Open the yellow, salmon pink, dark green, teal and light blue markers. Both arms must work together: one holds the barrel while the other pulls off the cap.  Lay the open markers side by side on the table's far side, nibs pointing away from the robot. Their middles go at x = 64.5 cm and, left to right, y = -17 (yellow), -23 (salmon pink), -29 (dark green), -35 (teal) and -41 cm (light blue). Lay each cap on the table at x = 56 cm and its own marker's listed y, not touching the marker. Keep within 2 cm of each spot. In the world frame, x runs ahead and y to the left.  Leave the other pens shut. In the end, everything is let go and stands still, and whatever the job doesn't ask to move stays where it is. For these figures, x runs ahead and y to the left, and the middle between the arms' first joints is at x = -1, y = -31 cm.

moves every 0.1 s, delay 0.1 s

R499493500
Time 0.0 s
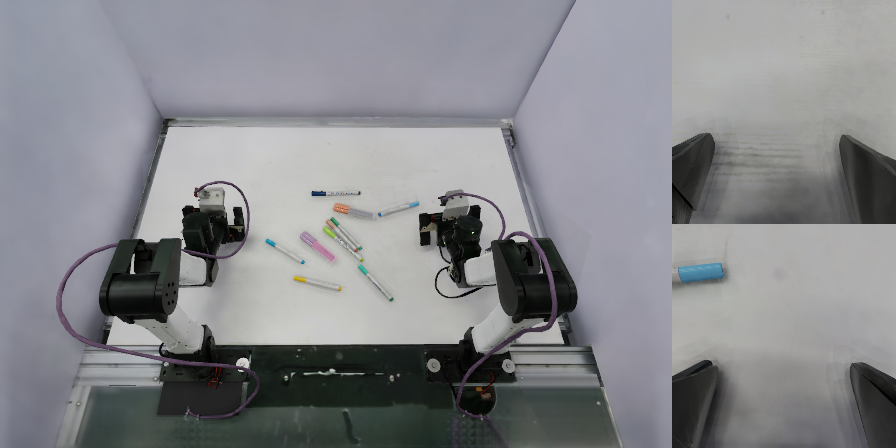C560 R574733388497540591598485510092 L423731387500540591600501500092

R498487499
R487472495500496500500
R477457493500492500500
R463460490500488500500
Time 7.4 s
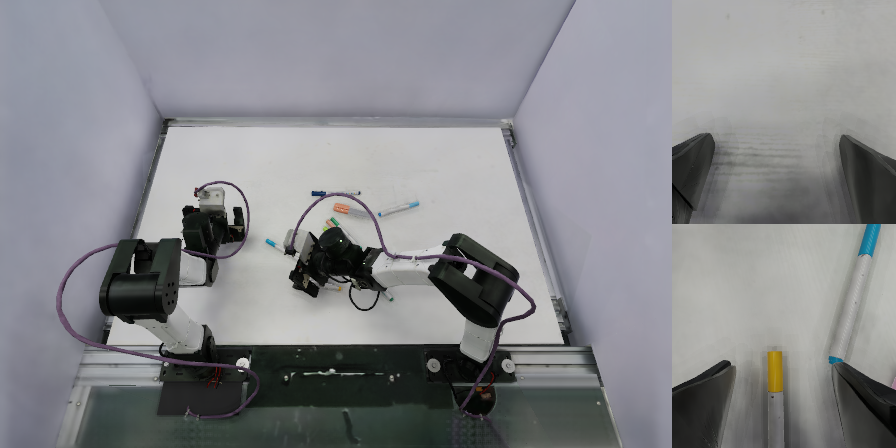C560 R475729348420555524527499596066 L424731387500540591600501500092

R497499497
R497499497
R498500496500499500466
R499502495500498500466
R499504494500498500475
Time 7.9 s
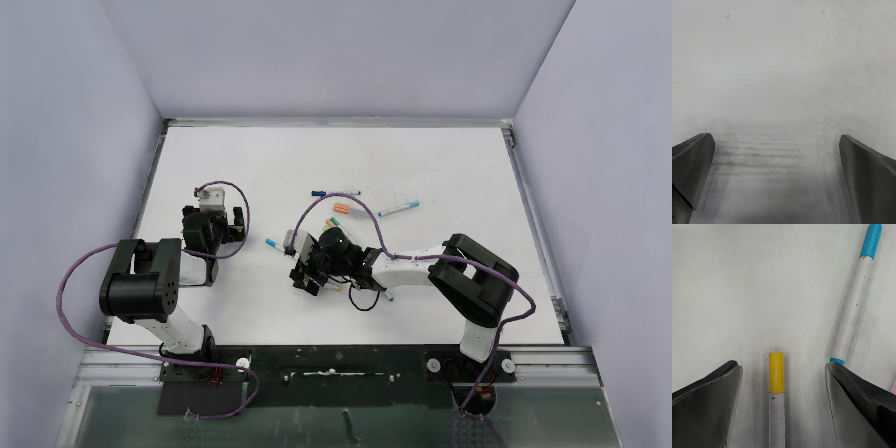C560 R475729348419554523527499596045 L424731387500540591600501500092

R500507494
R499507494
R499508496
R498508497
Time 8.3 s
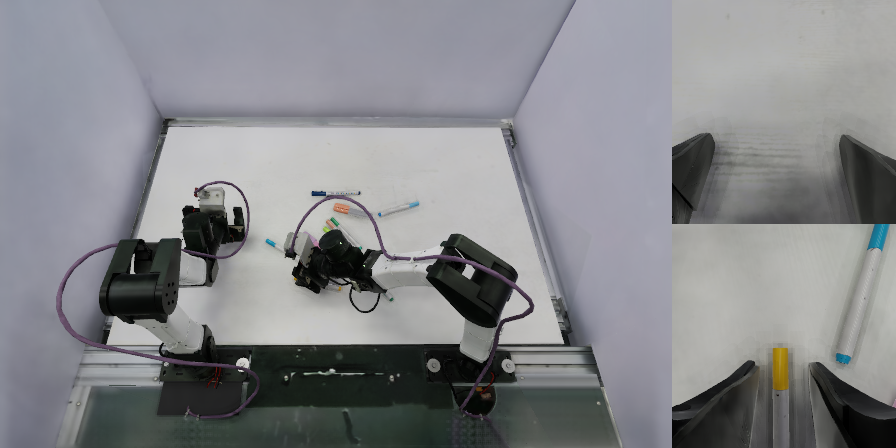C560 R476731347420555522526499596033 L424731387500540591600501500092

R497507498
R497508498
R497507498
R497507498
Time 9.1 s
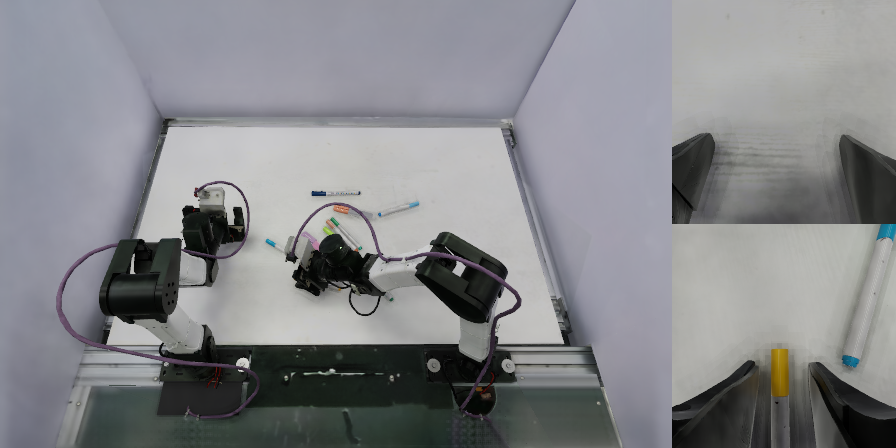C560 R475735347419554523526499596032 L424731387500540591600501500092

R501514496
R502517495
R504519494499499498500
R500500500500500500500
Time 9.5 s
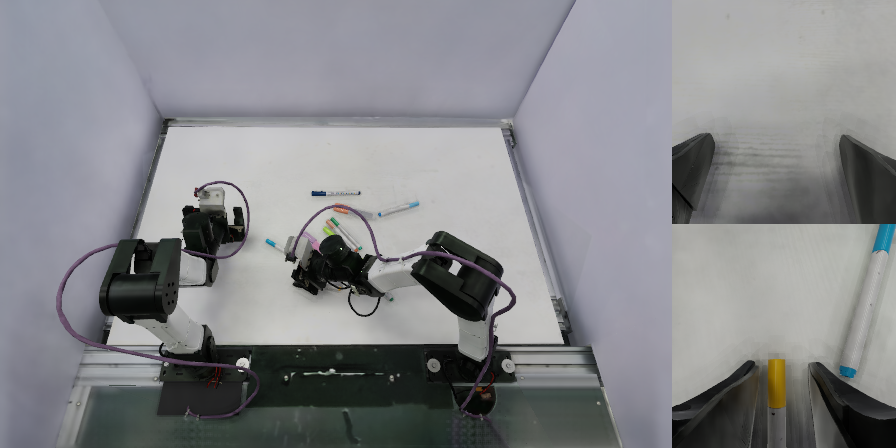C560 R474735348417550524526497597032 L424731387500540591600501500092

R500500500500500500500
hold
hold
R501502500499500499468 L500493500
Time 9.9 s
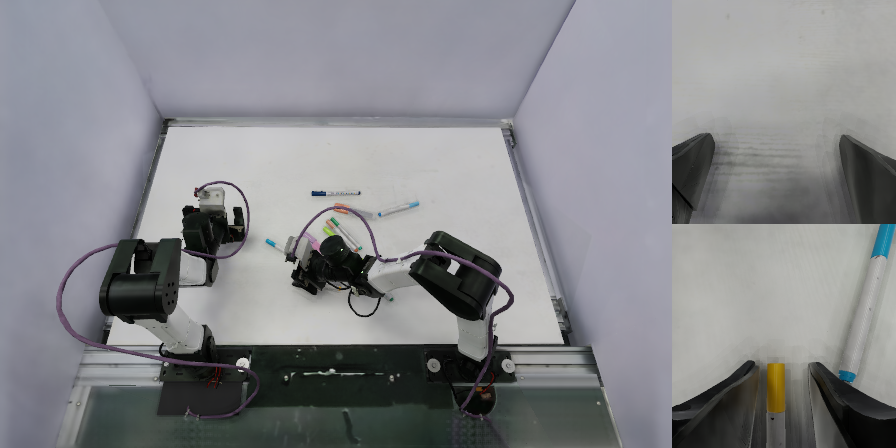C560 R473735348416549524526497597032 L424731387500540591600501500092

R501502500499500499468 L500486500
R501503500499500499479 L500473500
R501504500499500499489 L500458502
R501502500499500499489 L500461505
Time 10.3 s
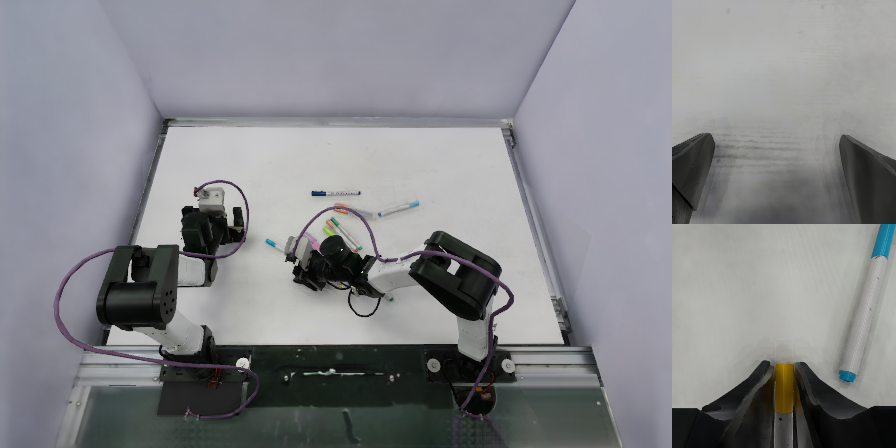C560 R473735348416549524526497597012 L424729386500542591600501500092

R501500500500500499489 L500472505
R501487499 L500491501
R501474500 L500500499497500500500
R501459500 L500496501
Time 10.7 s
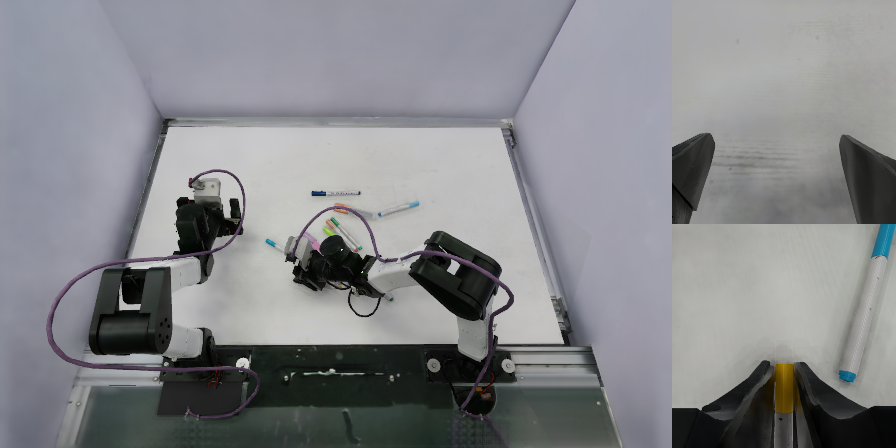C560 R473735348417550524526497597012 L424722387500541591600501500092

R499445502 L500491504
R495445504 L500490504
R497454510499503505490 L500490504
R501468513496506505490 L500490505
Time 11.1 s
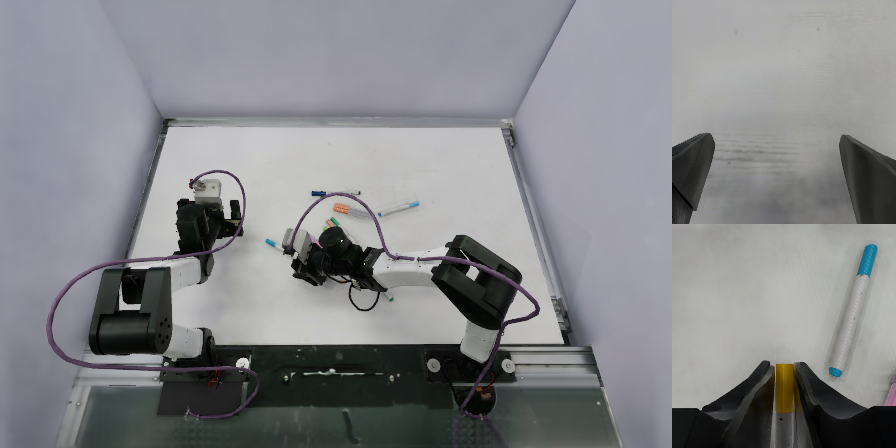C560 R473724348417550523525497597012 L424722386500542591600501500092

R505478523490510508490 L500490505
R505477534488514512490 L500490505
R504473543486517516490 L504488504502500497460
R501472545486519519490 L509487504502499495460
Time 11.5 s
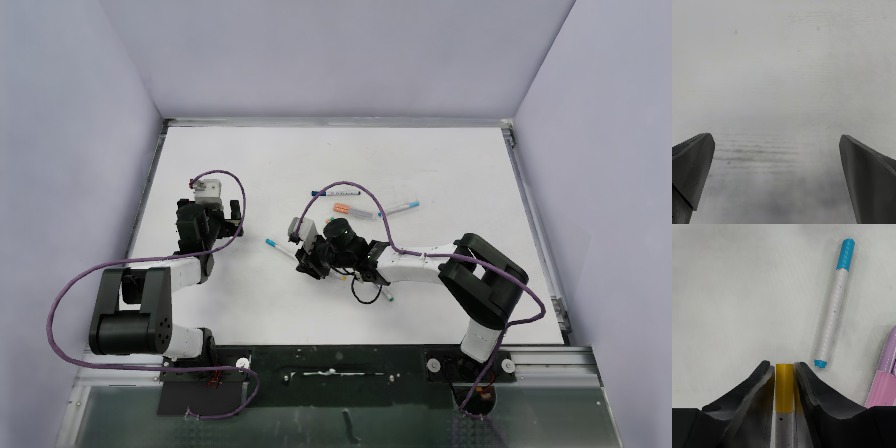C560 R477723352418550526534506594012 L424723386500542591600501500087

R498473544485518520490 L519485503502498488465
R498477544485518520490 L528480504503496482493
R498477545485518520490 L535476504504495476500
R499475546485519521490 L538475504504493473500
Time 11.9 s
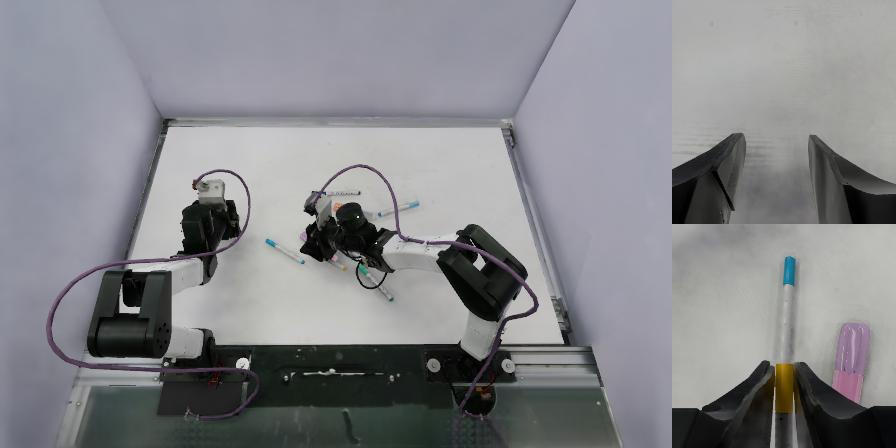C560 R479721364417544535549526583012 L430722385505544590600491499048

R499473547485519521490 L539475503503491470500
R500473547486519521490 L539475503503490469500
R500474548486519521490 L538474503503490469500
R501475547486519520490 L537474504503489468500
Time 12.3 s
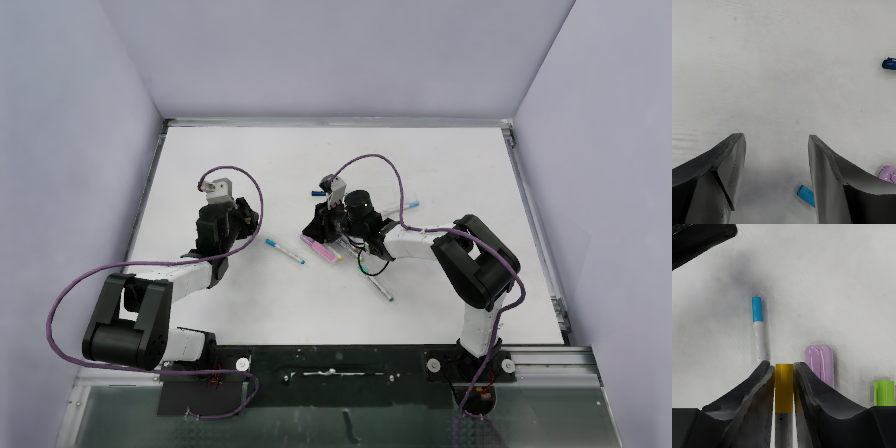C560 R481719376419539544558546567012 L444719384513542590594467502048

R503476548486520520490 L537473505503489468500
R504476549486520520490 L537471506503489468500
R505476550486521520490 L538470507504489468500
R506477552486522519490 L538470507504489467500
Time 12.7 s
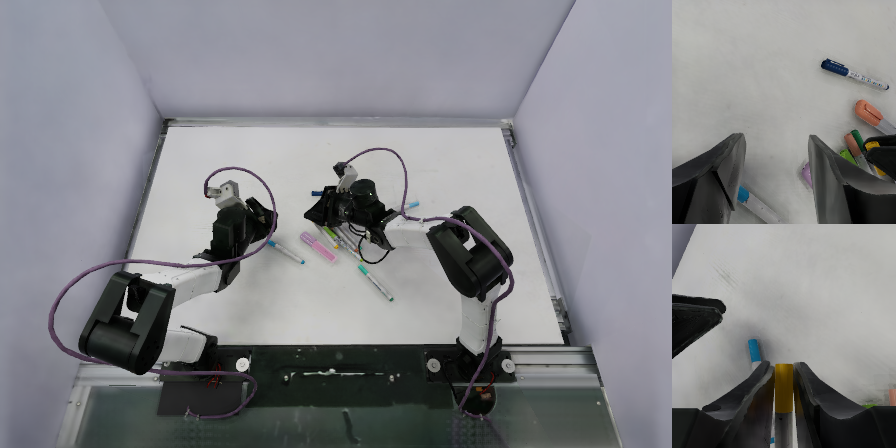C560 R483717387422535552560564548012 L457717382518540590582444508048

R508477552486522518490 L537471508504489467500
R508477549487521517490 L535473509504489469500
R507481539490517514490 L524475510504490476500
R507487533491515512490 L520476511505491479500
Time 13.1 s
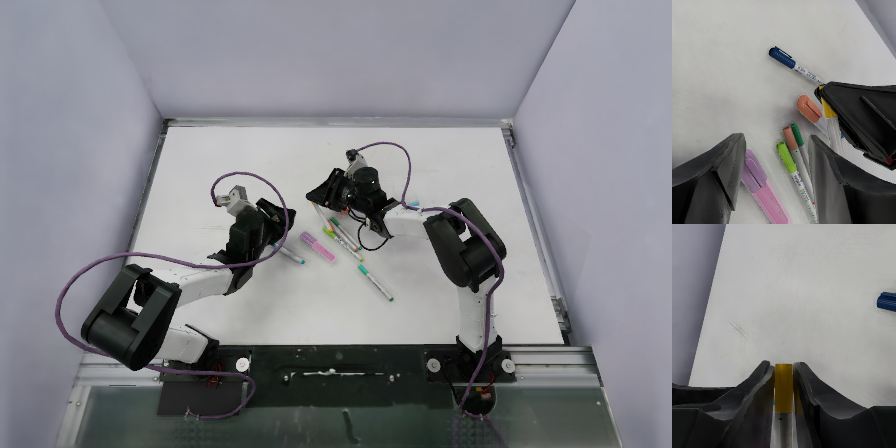C560 R484714399427532561556578527012 L469714380523536590564425514048

R507492528492513509490 L516478512505492483500
R506492525495511507490 L514481512505493486500
R506495521497509505490 L513484512505495490500
R505497517499507504490 L511486513505495492500
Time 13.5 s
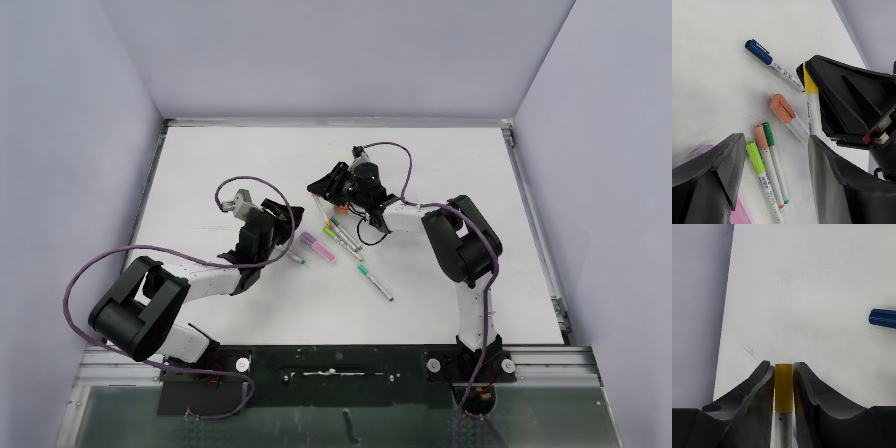C560 R485714404430532564552584515012 L474713381523534591554417517048

R504498515500506503490 L510487513505496494500
R504496515501505503490 L507486512505496495500
R504494515503505503490 L507486511505497496500
R504492515504504503490 L507486511505497496500
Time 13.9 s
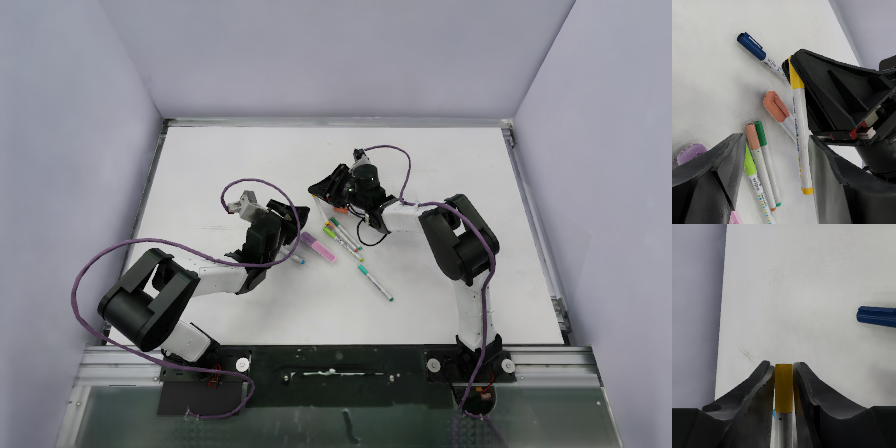C560 R485717404431534564552584511012 L477714382523533592552416517048

R503493515504504503490 L509488512504497496500
R504493514504504503490 L507489511504497497500
R504493513504504503490 L506488510504497497500
R504492513504504503490 L504487510505497497500
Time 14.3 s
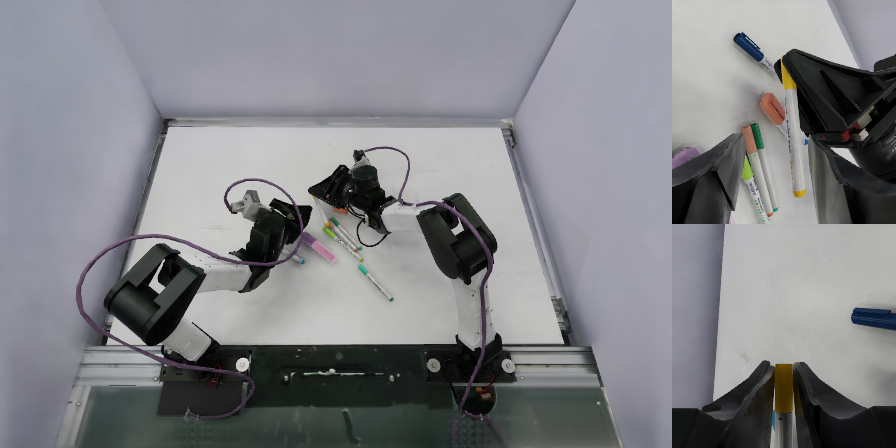C560 R485719405431534564552585511012 L479714383522533592551416517048

R504491512504504503490 L503487509504497497500
R504492512503504502490 L502486509504497497500
R504492511503504502490 L502486509504498497500
R505492511502504502490 L502486508504498497500
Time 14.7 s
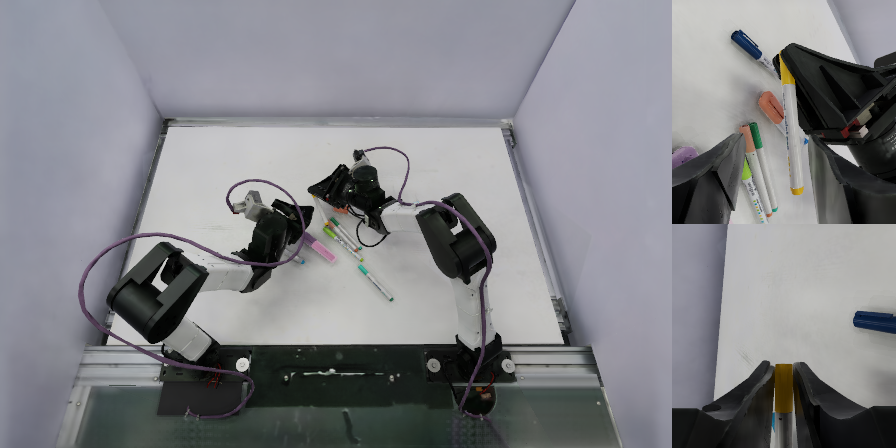C560 R485718405431533565552585512012 L480715383522532592551416517048

R505492511502504502490 L502487508504498497500
R505492511502504502490 L501487508504498497500
R505492511503504502490 L501487508504498497500
R505492511503504502490 L501487508503498497500
R504492511503504502490 L501488508503498497500
R503493509502503502490 L501488508503498497500
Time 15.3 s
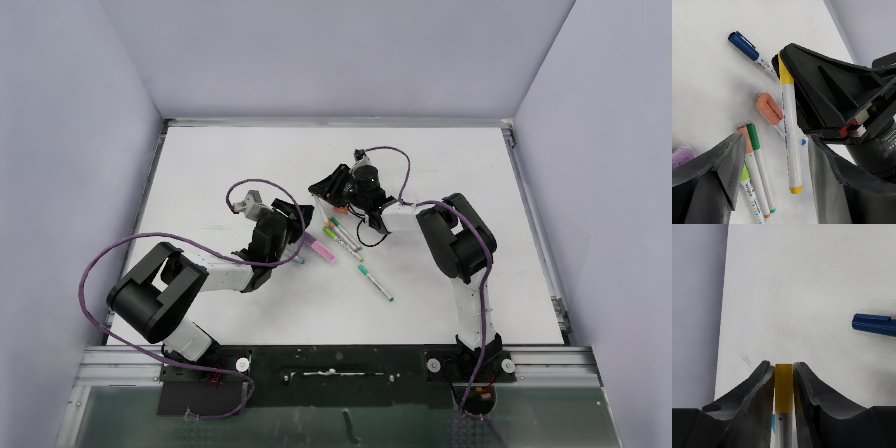C560 R486718406432532566551585512012 L480714383523531592551415516048

R502494508502503502490 L501488507503498497500
R502494508502503502490 L501488508503498497500
R502494508502503501490 L501488508503498497500
R502494508502503501490 L501488507503498497500
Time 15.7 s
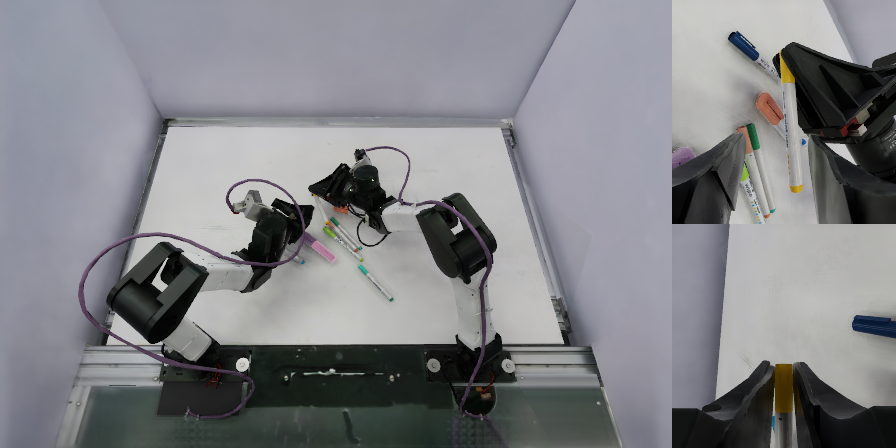C560 R486718406432532566551585512012 L480714383523531592551415516048

R502494508502502501490 L501488507503498497500
R502494508502502501490 L501488508503498497500
R502494507502502501490 L501488508503498497500
R502494508502502501490 L501488508503498497500
R502494507502502501490 L501488507503498497500
R502494507502502501490 L501488508503498498500
R502494508502502501490 L501490507503498498500
R502494508502502501490 L500491506503498498500
R502494508502502501490 L499493505502498498500
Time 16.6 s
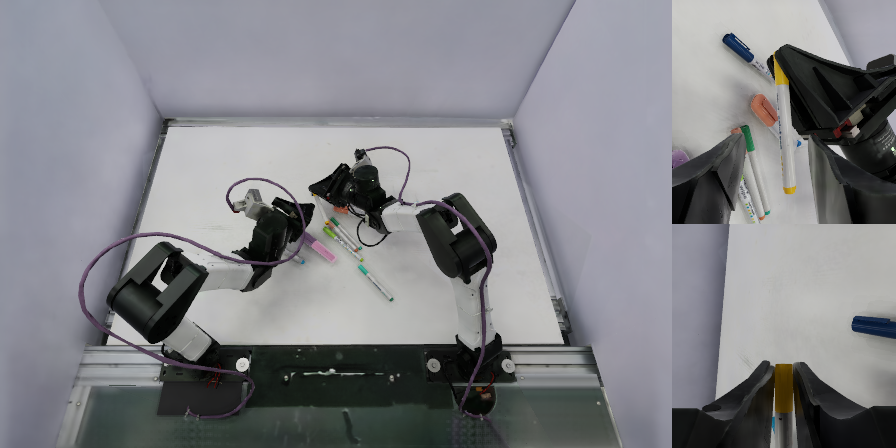C560 R486718406432532566551585512012 L480713383523530593550415516048

R502494508502502501490 L499493505502498498500
R502494507502502501490 L499493505502498499500
R502494507502502501490 L499493505502498499500
R501493506502502501490 L499493505502498499500
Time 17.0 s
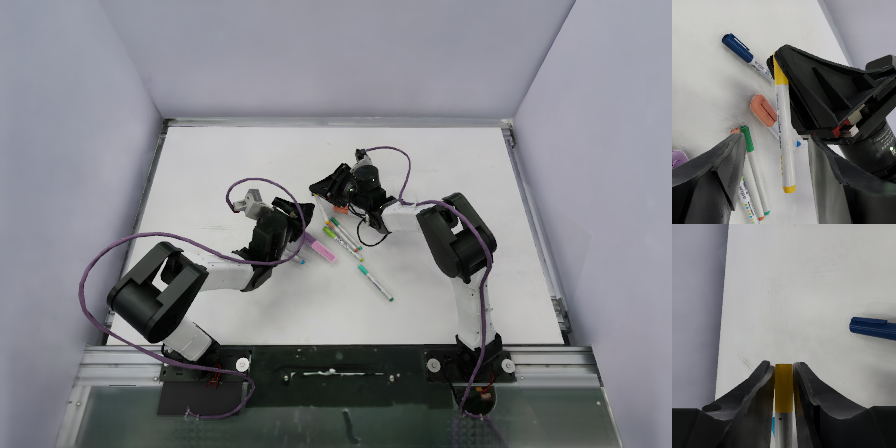C560 R486718407432532566551585511012 L480713383523530593550415516048

R500493505 L499493505502498499500
R500493505 L500493505502498499500
R499493505 L500493505502498499500
R499493505 L503494504501498498500
R499494504 L507494503500497498500
R499495503 L515497502498496497500
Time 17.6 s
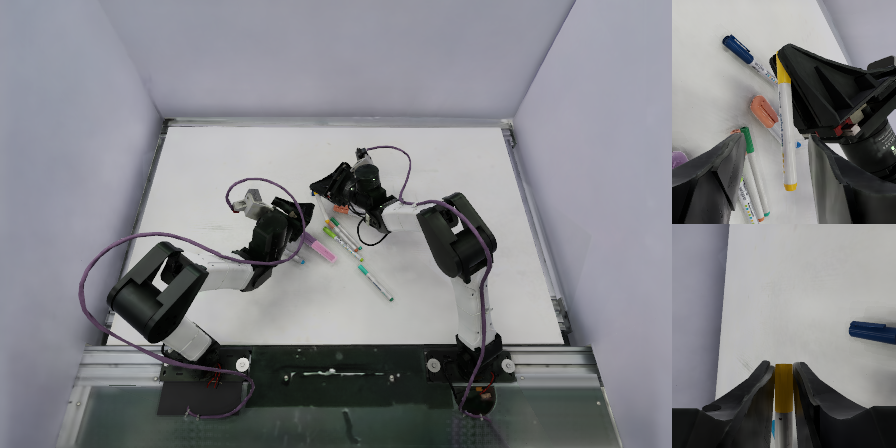C560 R486718407433532567551585511012 L480713384522530593549414516048

R500495503 L519501501496495498500
R500496503 L516504500495495499500
R499496503 L510508502495495500500
R499495503 L506509504497495500500
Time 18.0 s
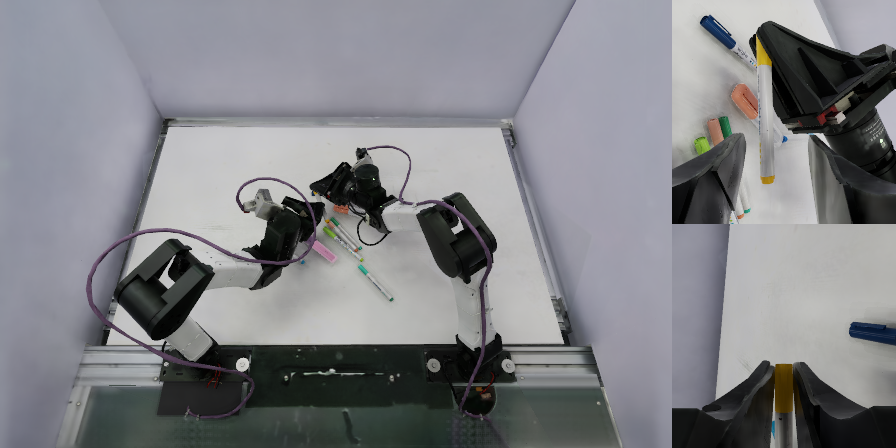C560 R486717407433532567551585511012 L487712383523531592547413518048

R499496503 L504509506498495501500
R500495503 L506508505498496501500
R499495503 L505503505499497500500
R499495503 L506500505
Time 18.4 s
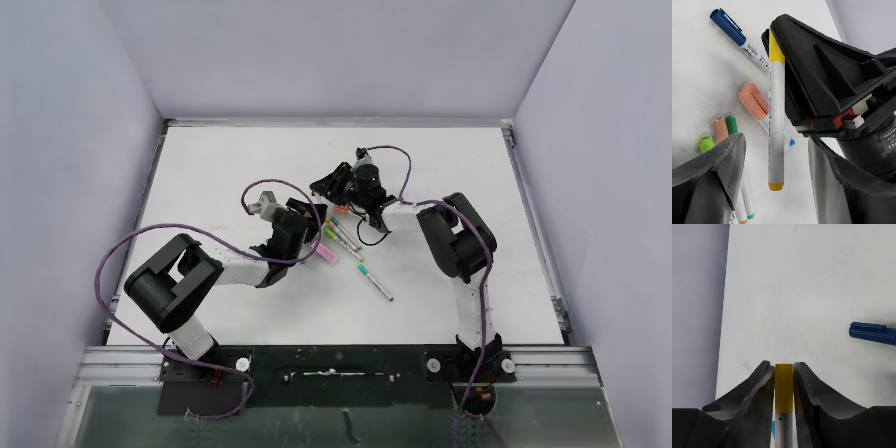C560 R486718407433532567551585511012 L489715384520534592547414521048

R499495503 L505503505
R499496502 L505504505
R500496502 L504502505
R500496502 L502499504
